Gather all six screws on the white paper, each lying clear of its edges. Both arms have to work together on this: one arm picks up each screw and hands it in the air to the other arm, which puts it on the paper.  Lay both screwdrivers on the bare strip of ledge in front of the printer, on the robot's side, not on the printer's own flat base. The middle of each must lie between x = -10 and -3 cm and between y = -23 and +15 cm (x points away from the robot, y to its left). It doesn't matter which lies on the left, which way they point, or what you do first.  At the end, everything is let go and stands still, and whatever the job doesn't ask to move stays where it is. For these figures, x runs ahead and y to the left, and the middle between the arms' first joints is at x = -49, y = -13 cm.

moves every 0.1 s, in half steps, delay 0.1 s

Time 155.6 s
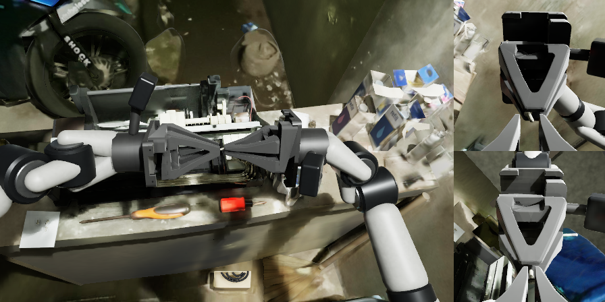C562 R506606307400501496497423564004e580625229 L505606308600500505504435424011e415574232

L510500497
L508500495
L504500496
L504500496
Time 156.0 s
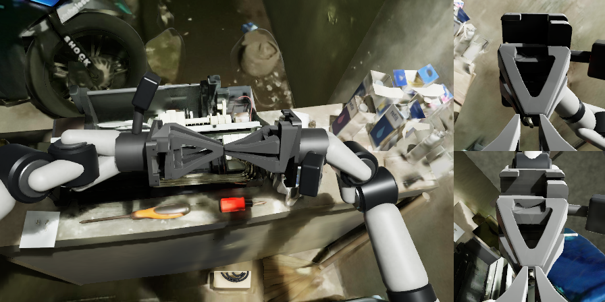C562 R506606307400501496497423564004e580625229 L506606308600500505504436424011e415574233

L504500496
L504500496
L504500496
L504500496
L504500496
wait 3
L500500500500500500495
L500502500500500500495
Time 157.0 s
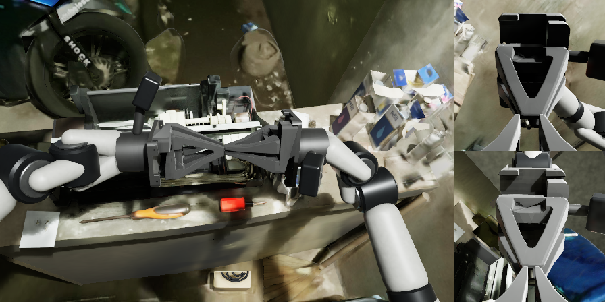C562 R506606307400501496497423564004e580625229 L506606308600500505504436424008e415574233

L500500498500500500495
L500500498500502500495
hold
hold
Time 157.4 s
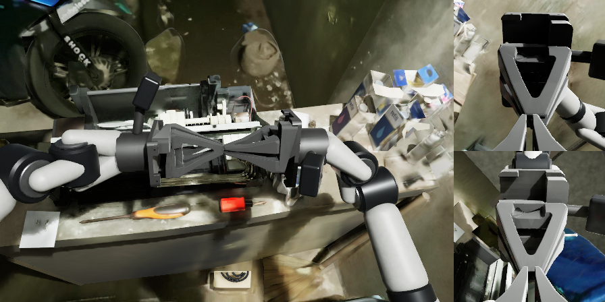C562 R506606307400501495496423564004e580625229 L506606308600500505504436424004e415574233

hold
L500498498500502498506
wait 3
R500502500500500500515
R500500500500500500515
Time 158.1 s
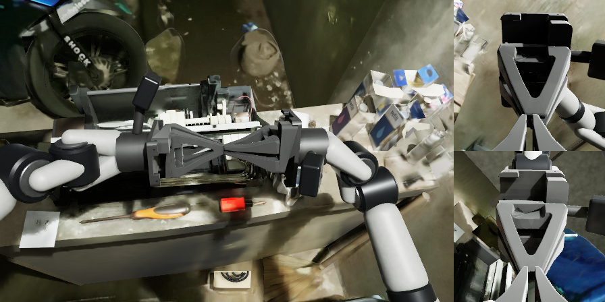C562 R506606307400501495496423564006e580625229 L506606308600500504503436424004e415574233

R500500500500498500509
hold
hold
hold
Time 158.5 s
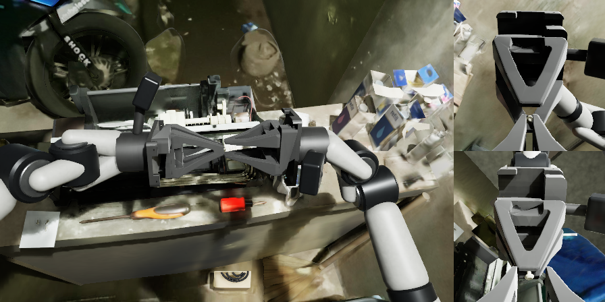C562 R506606308400501496496423564018e580625229 L506606308600499504502435424004e415574233

R508508499498500498500 L488504501502498502500
R516514501 L478506500502496504500
R537528505492506497500 L456516498505492510500
R555540510488512495500 L438526497509488513500
